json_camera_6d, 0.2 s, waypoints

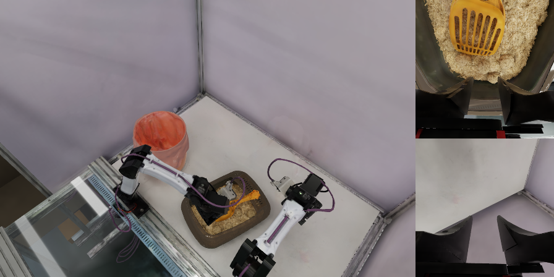R 378 281 1034, 31 31 90, 73 -69 -1, 51. L 2 323 1153, 27 43 86, 53 68 -51, 53. Camera 1200, 0 -61 -79
{"right": {"position": [0.378, 0.281, 1.034], "rotation": [-0.616, -0.659, 0.432, 0.726, -0.687, -0.013], "gripper": 0.051}, "left": {"position": [0.002, 0.323, 1.153], "rotation": [0.802, -0.596, 0.047, 0.533, 0.677, -0.508], "gripper": 0.053}}

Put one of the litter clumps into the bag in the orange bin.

{"right": {"position": [0.384, 0.277, 1.031], "rotation": [-0.583, -0.687, 0.434, 0.740, -0.670, -0.066], "gripper": 0.051}, "left": {"position": [0.002, 0.323, 1.154], "rotation": [0.802, -0.596, 0.048, 0.533, 0.677, -0.508], "gripper": 0.054}}
